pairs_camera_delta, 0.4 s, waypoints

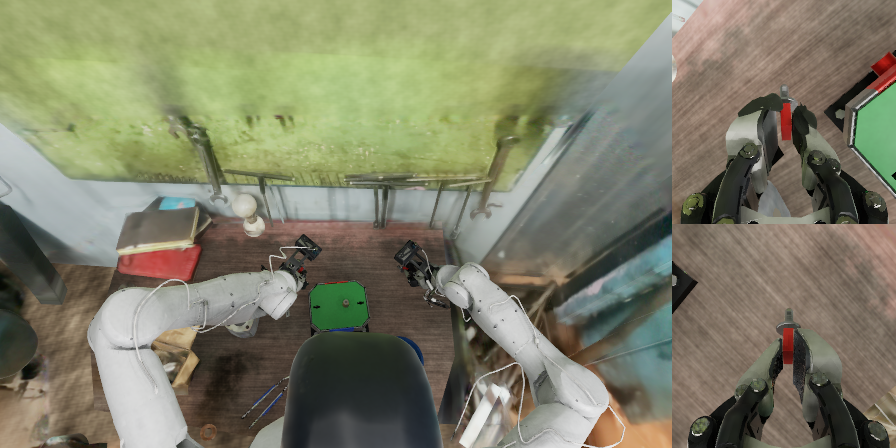R 220 144 1209, -46 -5 89, 69 -65 32, 8. L -106 138 1154, 19 -11 98, 78 62 -8, 8. Camera 1211, 2 -49 -87

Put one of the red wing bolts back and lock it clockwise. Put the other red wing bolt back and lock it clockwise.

R: position x=+8 y=+2 z=-42 rotation rx=-9.8 ry=+5.3 rz=-14.9 grip=-8 | L: position x=+28 y=+20 z=-51 rotation rx=-15.2 ry=-6.1 rz=+23.2 grip=-8
